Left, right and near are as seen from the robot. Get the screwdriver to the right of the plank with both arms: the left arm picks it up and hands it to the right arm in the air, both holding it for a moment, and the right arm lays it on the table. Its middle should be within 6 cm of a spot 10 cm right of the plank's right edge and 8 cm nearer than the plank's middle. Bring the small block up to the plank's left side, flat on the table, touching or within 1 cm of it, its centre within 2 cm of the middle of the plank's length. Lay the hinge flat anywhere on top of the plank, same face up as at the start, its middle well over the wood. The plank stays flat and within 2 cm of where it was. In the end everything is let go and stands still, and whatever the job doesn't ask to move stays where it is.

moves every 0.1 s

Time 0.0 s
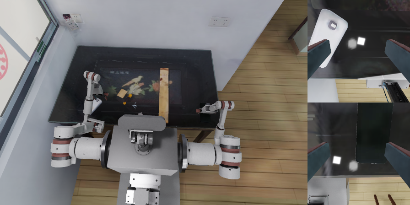C563 R597795374502596527600500495079e610783297 L395793400500600498600500498079e388771339

L510501505499502500482
R498500501 L518502509498503500482
L531503515496507501487
L540504520495510502500
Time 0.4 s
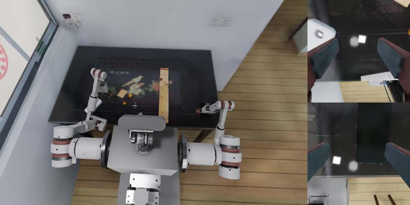C563 R597795374502596527600500495079e610783297 L406794405498600494599501490060e393768345

L545504523494512502500
L548505525493513501500
L549504526493513501500
L550504525493514502500
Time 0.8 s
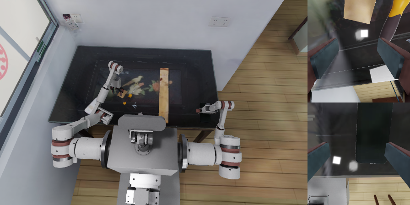C563 R597795374502596527600500495079e610783297 L428797415493599485595502469060e405757356

L548504525493513502500
L548503525493512501500
L541502521495509501500
L532502515496506501500
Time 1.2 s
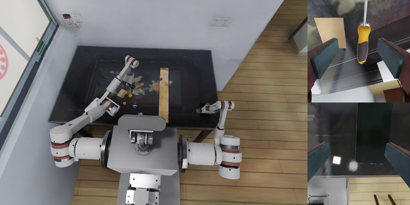C563 R597795374502596527600500495079e610783297 L448798425488597479588501453060e418742367

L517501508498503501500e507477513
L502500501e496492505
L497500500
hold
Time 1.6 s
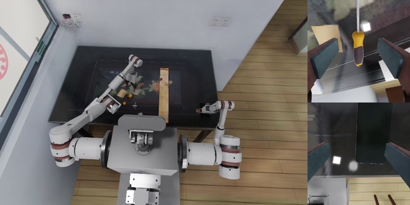C563 R597795374502596527600500495079e610783297 L451798426487597478587501451060e420737369

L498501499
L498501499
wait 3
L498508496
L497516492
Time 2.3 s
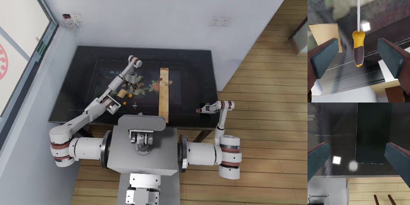C563 R597795374502596527600500495079e610783297 L450800424487597478587501452060e419739368

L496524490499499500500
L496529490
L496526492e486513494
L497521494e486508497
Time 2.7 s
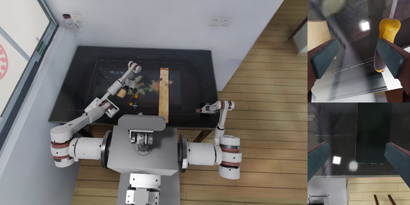C563 R597795374502596527600500495079e610783297 L449811421487596477588500452060e415745366

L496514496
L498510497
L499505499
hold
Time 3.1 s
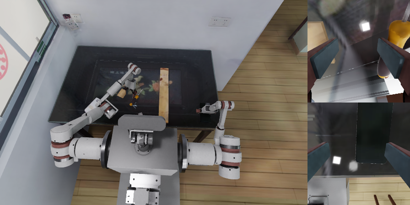C563 R597795374502596527600500495079e610783297 L448814420487597477588500452060e414746365

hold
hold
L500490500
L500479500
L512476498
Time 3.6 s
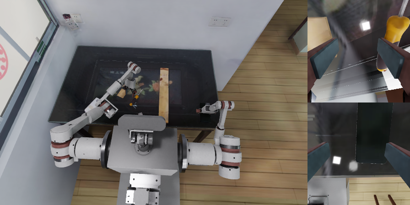C563 R597795374502596527600500495079e610783297 L448809420487596477588501453060e415745366

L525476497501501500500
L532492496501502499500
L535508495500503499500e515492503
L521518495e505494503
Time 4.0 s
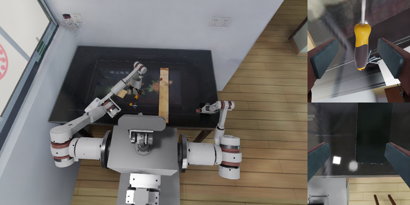C563 R597795374502596527600500495079e610783297 L461808417487597478586500450060e420742366

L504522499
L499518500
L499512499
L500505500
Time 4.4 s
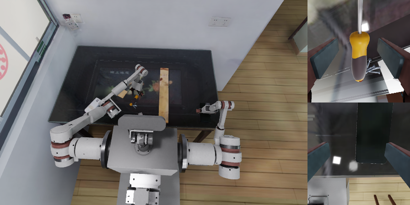C563 R597795374502596527600500495079e610783297 L462814417487597478587500450060e420743366

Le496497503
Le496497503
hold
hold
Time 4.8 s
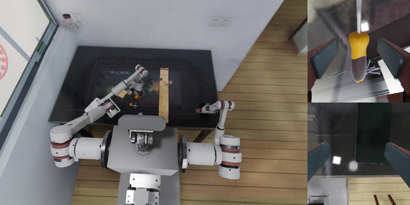C563 R597795374502596527600500495079e610783297 L462815417487597478586500449060e419742366

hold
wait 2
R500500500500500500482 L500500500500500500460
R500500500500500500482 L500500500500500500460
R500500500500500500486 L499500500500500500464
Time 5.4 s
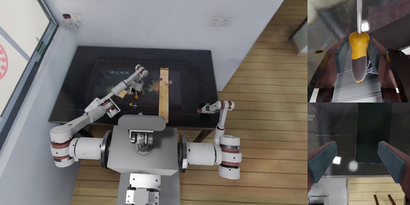C563 R597795374502596527600500495061e610783297 L462815417487597478586500450027e419742366

L500500500500500500483
L500500500500500500488
L500500500500500500488
L500500500500500500488
L500488500
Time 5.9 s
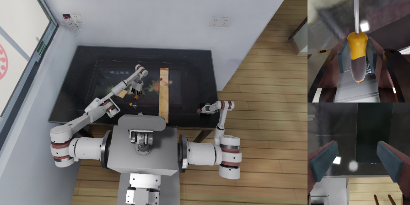C563 R597795374502596527600500495060e609783298 L461814417487597478586500450025e419742367

L500477500
R489497504499505501500 L502468501501493500490
R478494508498509503500 L504465500501487500490
R463490514496515505500 L507470500500480500490e497489507
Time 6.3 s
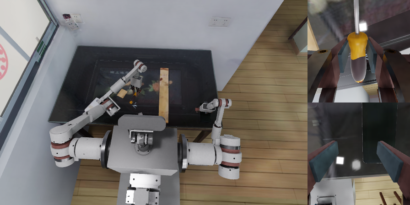C563 R591794376502597524599502483060e603782304 L463801417490597476593501463025e419740368

R453487518495521506500 L508477500500473500490e496492505
R447485521495524507500 L509481501500472500490
R445485521494526508500 L512483500500472499490
R446485520494526508500 L514485499500472499490
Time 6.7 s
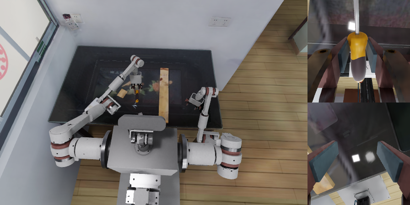C563 R570788385499599515583510446060e581777321 L467793417501597474600501507025e419739369

R448485519494526508500e451480526 L516487499500472500490
R448485519494526508500e454478522 L517490499500472500490e499505497
R451486518494526508500 L518491499500472499490e496507497
R450486517494526508500 L515493499500472500490
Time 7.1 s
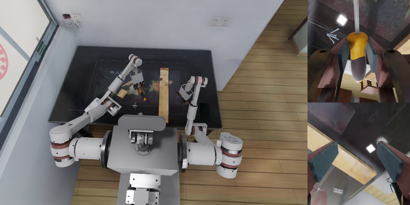C563 R550783394491599508552511415060e561768331 L474788416512597478587501550025e421742366

R449486517494527508500 L518495498500472500490
R448486518493526508500e469475513 L520496498500472499490
R447485519493526508500e475475514 L521497498500472499490e501512492
R448484520494525507500 L521498498500472500490e498510493
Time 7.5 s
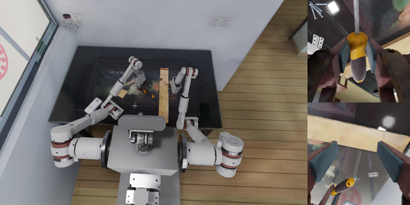C563 R528777403482598504510506401060e547758337 L483786415521597485556501583025e424747362

R446484519494525508500 L518498499500472501490
R452486515495520507500e485480510 L522498498500473500490
R461489512496515505500e500487513 L525498497501473499490
R482494508499507501500 L516499497500485499490e500505496
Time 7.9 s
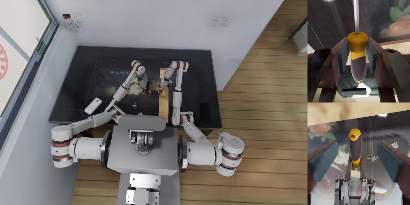C563 R509772410474596505482500402060e540749340 L492785414525597495520500598025e429751357

R497499502 L505500498e490499505
R500500500 L497500501
hold
hold
R495508501
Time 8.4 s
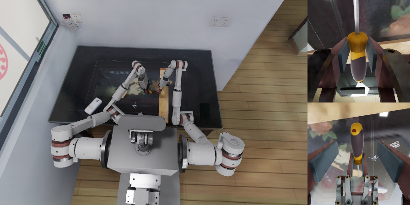C563 R509772411475597505482501402060e540749341 L492785414525597495518500598025e427751358

R490516503
R489523501e511510499
R490527501e516513499
R496522502
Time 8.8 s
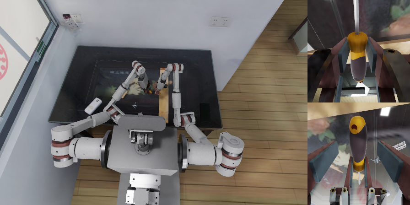C563 R504780412474597506482501402060e543753340 L492785414525597495518500598025e427751358

R497515500
R498507499
R500502499e509502504
Re509502505
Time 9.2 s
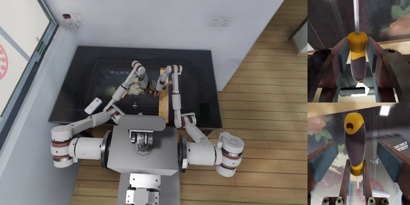C563 R503784412474596505482500402060e545755339 L492785414525597495518500598025e427751358

R502500501
hold
hold
hold
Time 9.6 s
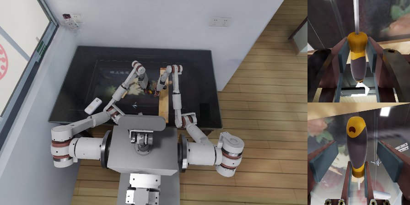C563 R504784412475597505482501402060e545755339 L492785414525597495518500598025e427751358

R500500500499500500460
R500500500500500500460
R500500500500500500463
R500500500500500500482
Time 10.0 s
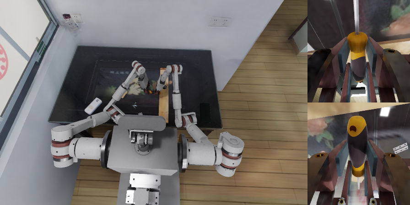C563 R504784412475597505482500402027e545755339 L492785414525597495519500598025e427751358

R500500500500500500486
R500501500500500500486
R500500500500500500486
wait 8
L500500500500500500540
L501500500500500500540
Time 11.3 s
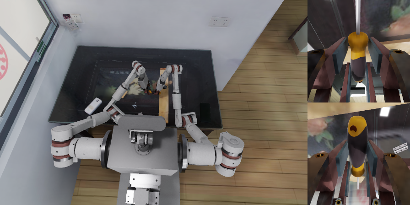C563 R504784412475597505482500402027e545754339 L492786414525597495518500598042e427751358

L500500500501500500540
L500500500501500500526
L500500500500501500513
L500500500500500500505
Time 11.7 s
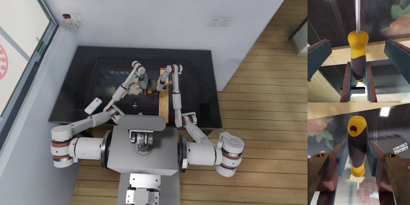C563 R504784412475597505482500402027e545754339 L492785414525597495519500598077e427751357

hold
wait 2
R513500499 L489495502
R525500497 L479490503
R542503500500493500490 L468490505502507501500e467494513
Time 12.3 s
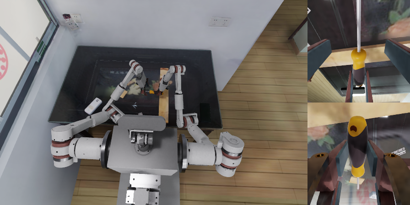C563 R509784411475597505482500402027e548756339 L488784415525597495518500598077e425751358

R553504502500486500490e549510515 L462491506504515502500e457491516
R555505506500479500490e556504521 L458498507505521504500
R556508511500472499490 L463502507506526504500
R552508513500471500490 L467506506507527504500
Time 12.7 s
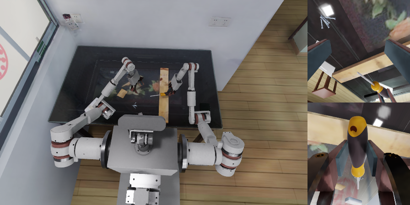C563 R533787412474596494522500403027e571757347 L471782418519598496554493584077e407748365

R549507513500471500490 L469509505507527504500
R548507513500472499490 L471511504507527504500
R548508513499472499490 L472512504507527504500
R546516512499471500490 L473512504506526504500
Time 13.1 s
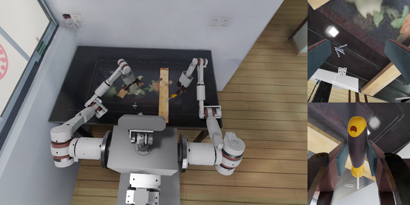C563 R553791417479596483564500423027e586751354 L459787420513599499584489553077e394747366

R543524512500471500490 L473512504506527504500
R530535508500477500490 L472512504507527504500
R518544504500484499490 L473512504507527504500
R508536501500492499490e495506495 L472513503507527504500
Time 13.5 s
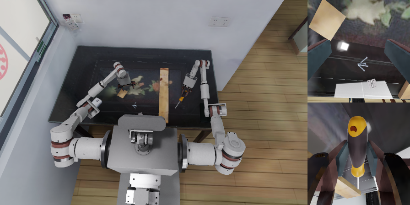C563 R566806420486597478585500447027e593750355 L448792423509599506599490511077e381746365

R502528499e493507494 L471513503507527504500e472502490
R498518499 L470513504506527504500e471502489
R500512499 L471514504506527504500
R500506499 L468515504506525504500
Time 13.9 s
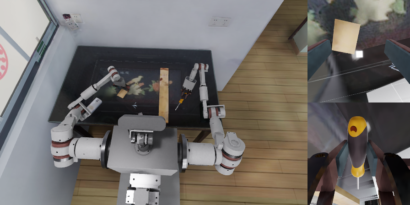C563 R566813420486597478585500447027e591752353 L435797426508599513595497468077e368746361

L467515503506524504500
L481509501503513502500
L493503499
hold
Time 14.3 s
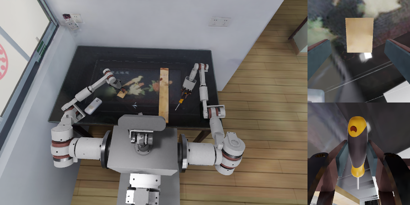C563 R565813420486597478585500447027e591752353 L428801426507599515588501453077e360745358

hold
hold
R500500500500500500522
R500500500500500500522
R500501500500500500518
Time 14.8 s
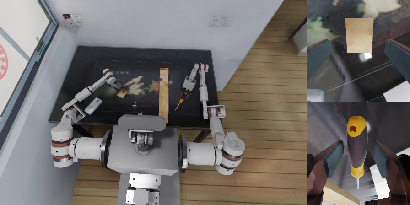C563 R566814420486597478585500447046e591752353 L429801426507599515588501453077e360745358

hold
hold
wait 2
R501491502 L502512502
R502482504 L503525503500499500500
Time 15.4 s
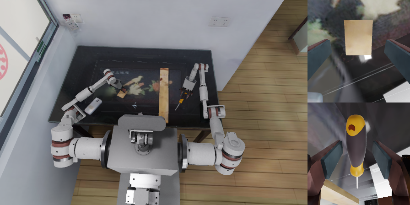C563 R566812419486596477585500447047e592751354 L430804427508598516588500453077e361746358

R507471507 L503532502
R511463508 L503532503
R521463504 L502523502
R530464499 L501515501
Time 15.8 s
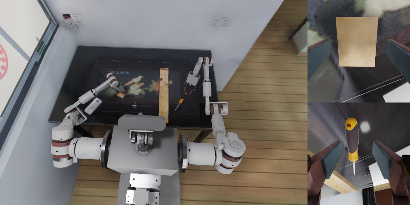C563 R572797421486596477585500448047e595746357 L431815428508598515589500454077e363750355

R531475496 L501507500e505507496
R529486494 Le504506497
R516494497e504502498
R504499500e496501500
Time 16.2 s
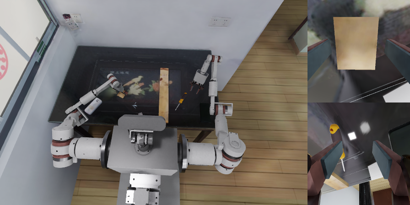C563 R582791419487597478585500447047e601745357 L431816428508599515589500454077e364751355

hold
hold
hold
L500501500500500500473
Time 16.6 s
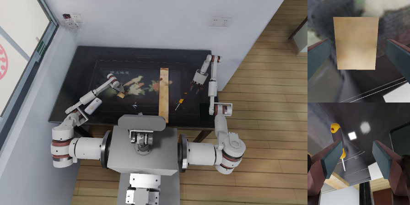C563 R582791419487597478585500447047e600745357 L431816428508599515589500453074e364751355

L499501501500500500473
L500500500500500500481
L500500500500500500491
L500501500500500500491
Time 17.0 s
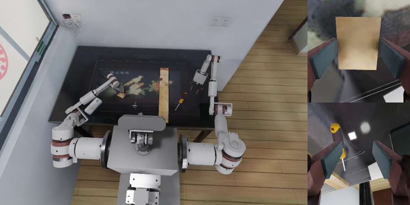C563 R582791419487597478585500447047e600745357 L431816428508598515588500453060e364751355

L500501500500499500491
L501487500
L501473500
L518466503501509500490
L535464504501519500490
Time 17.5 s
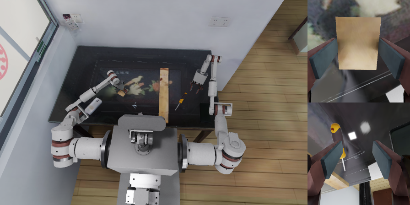C563 R582791419487597478585500447047e600745357 L436806428509599514584501445060e368748359

L551478504500525500490
L560493505500528500490e543495520
L563498504500529500490e549498517
L563500503500530499490
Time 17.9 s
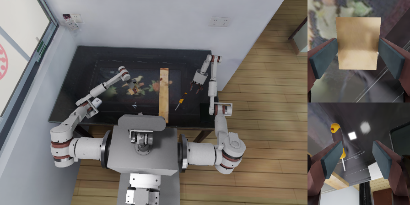C563 R582791419487597478585500447047e600745357 L461802429514599509552501414060e385743367

L563500503500530499490
L562500504500529500490
L563503504500528500490e563489508
L562507504500527500490e568489503
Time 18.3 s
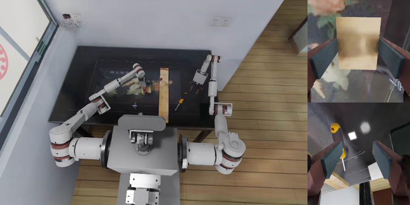C563 R582791419487597478585500447047e600745357 L487804430517599502508501400060e407737372

L552515501500517500490
L539519501500507500490
L521511500500503500490
L505503499
